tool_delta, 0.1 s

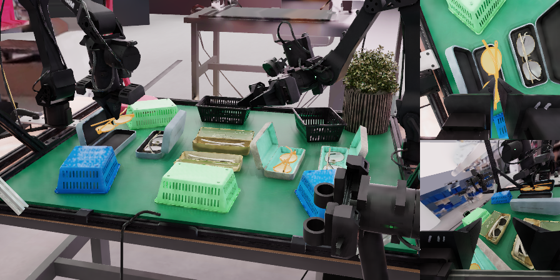R 91 348 1167, -86 21 -47, -40 31 86, 58. L -240 401 1241, 11 97 22, 86 2 -51, 4. Camera 485, 0 35 94, 100 0 0

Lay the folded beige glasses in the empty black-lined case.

R499500494500499500501 L499498508509498490496
